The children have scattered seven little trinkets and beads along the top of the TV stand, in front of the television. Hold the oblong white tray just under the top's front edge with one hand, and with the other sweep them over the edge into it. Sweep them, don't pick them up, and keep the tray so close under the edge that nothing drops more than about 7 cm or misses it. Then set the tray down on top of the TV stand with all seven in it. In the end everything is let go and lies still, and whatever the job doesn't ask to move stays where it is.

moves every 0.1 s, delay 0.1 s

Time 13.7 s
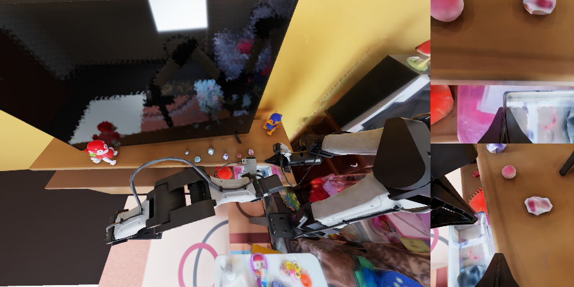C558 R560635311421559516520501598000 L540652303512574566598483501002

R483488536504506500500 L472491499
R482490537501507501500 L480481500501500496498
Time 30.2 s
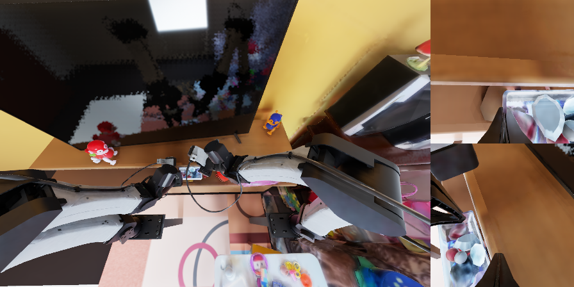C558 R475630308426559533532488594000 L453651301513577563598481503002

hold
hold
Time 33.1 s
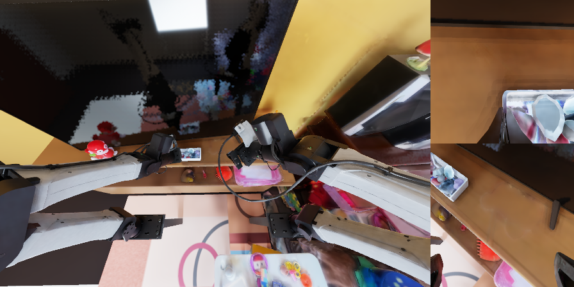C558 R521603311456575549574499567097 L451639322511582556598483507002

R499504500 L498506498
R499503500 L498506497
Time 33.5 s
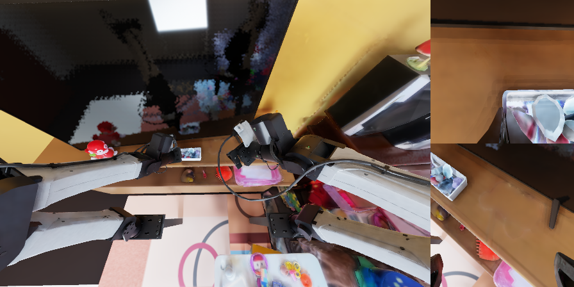C558 R521604311457576549575499566097 L451639322511582556598482506002

L498505497
L498505497
L498505497
L498505497
L498505497
L498505497
L498505498498500501516
L498505498498500501516
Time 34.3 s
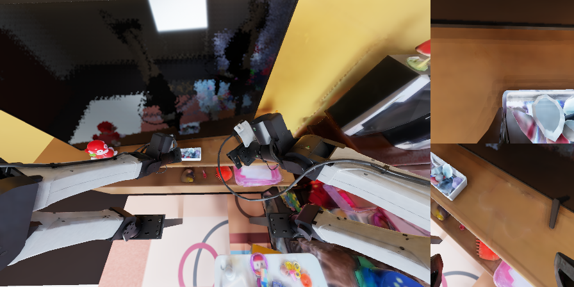C558 R521604311457576549575499566097 L451639322511582556598482506004

L498498504499500501511
L501491508
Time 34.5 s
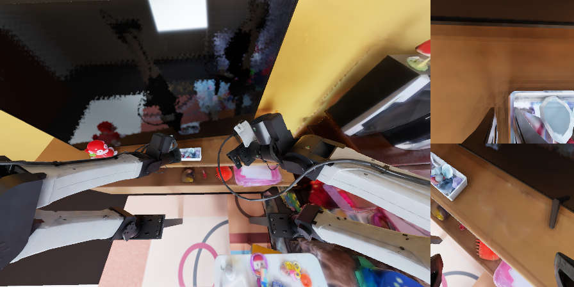C558 R521604311457576549575499566097 L450640322510583556598483507016

L502470510
L503451510
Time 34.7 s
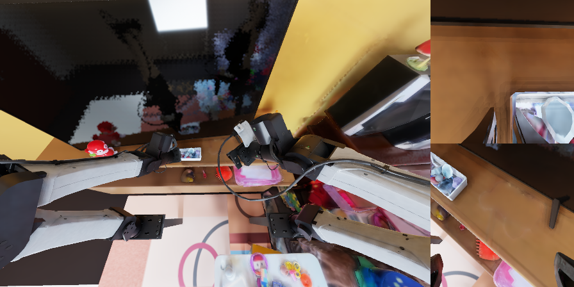C558 R521604311457576549575499566097 L450640322509585553599485508017

L506429512506501497500
L510409523513501495500
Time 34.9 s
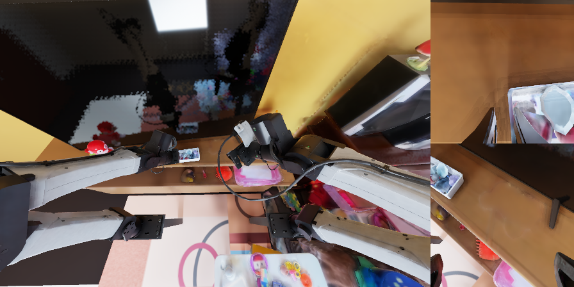C558 R521604311457576549575499566097 L448638318506589544599489508017

L507411517514500494540
L502423505513500495540
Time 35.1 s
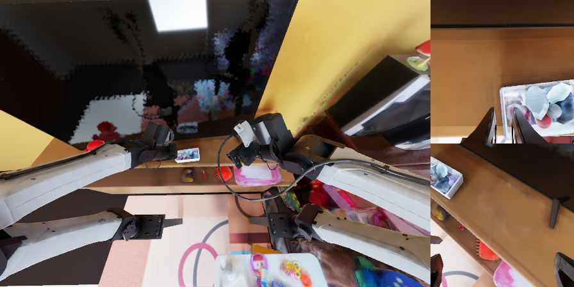C558 R521604311457576549575499566097 L448627319507589546599489508027

L499445499511500495540
L500458501511500495540
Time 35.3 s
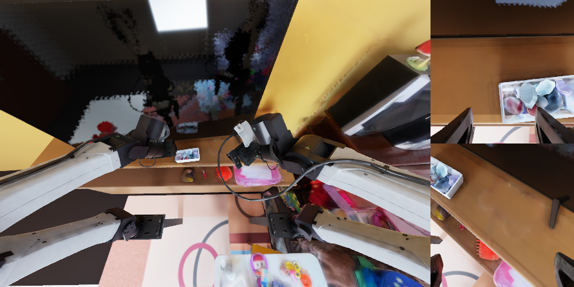C558 R521604311457576549575499566097 L448620318507588547599488508062

L502468505510500496530
L504473507508500496511
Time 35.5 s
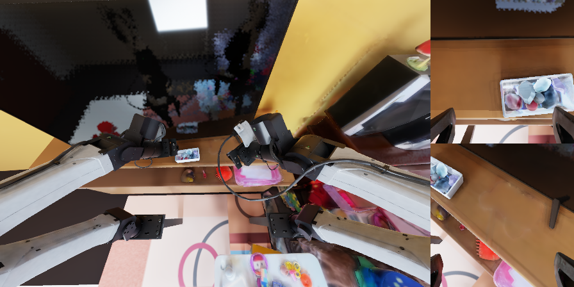C558 R521604311457576549575499566097 L447617317508587549599487508091

L504476507508500497500
L504476508508500497500
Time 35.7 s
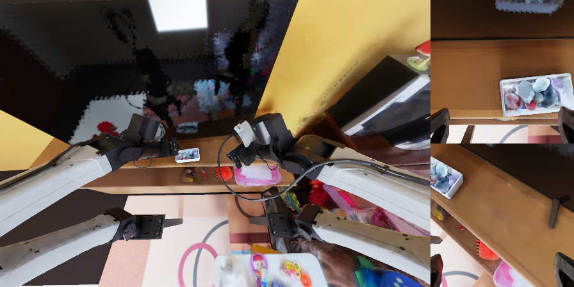C558 R521604311457576549575499566097 L447616317508587549599487507097

L504476508508500496500
L504476508508500496500
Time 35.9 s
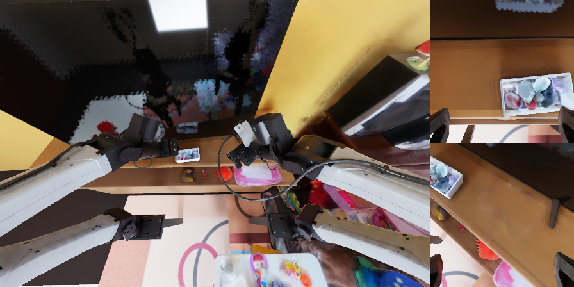C558 R521604311457576549575499566097 L447616317508587549599487507097

L504478508507500497500
L503483507505500498500
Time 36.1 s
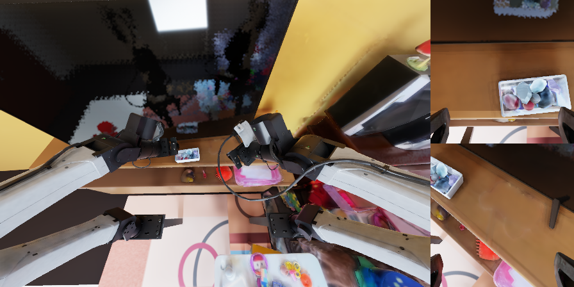C558 R521604311457576549575499566097 L447614317509585552599485507097

L502491504503500499500
L501497501
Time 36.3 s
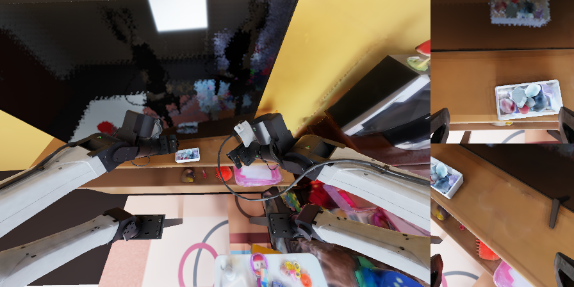C558 R521604311457576549575499566097 L448611318510583554599484507097

hold
hold
